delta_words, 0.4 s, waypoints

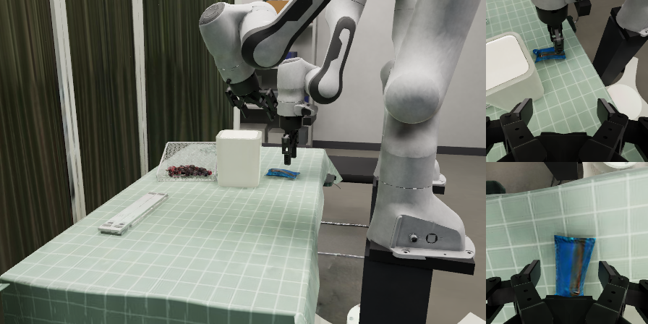R 163 376 1400, 4 100 7, -35 8 -93, 67. L 44 189 1165, 35 79 51, 83 0 -56, 75. Camera 446, 0 27 96, 100 0 0

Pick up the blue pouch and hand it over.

R left 9 down 19 away 1 cw 2 tipleft 1 L up 1 tipaway 0 open 1
